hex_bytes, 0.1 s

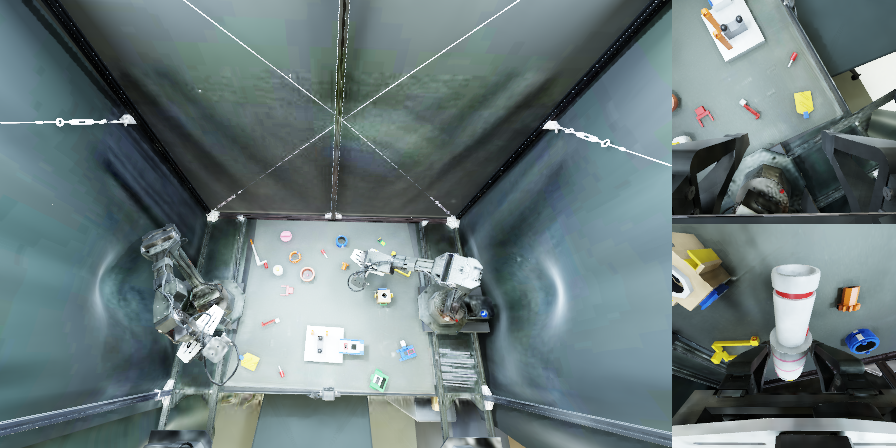R 181 1179 372, 11 98 17, -86 0 52, 52. L -316 918 53, 29 95 -14, -52 3 -85, 64. Camera 1252, 3 90 43, 100 -3 0

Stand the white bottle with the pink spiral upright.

87A7EE7C58A08A57ED583800800800800800800000
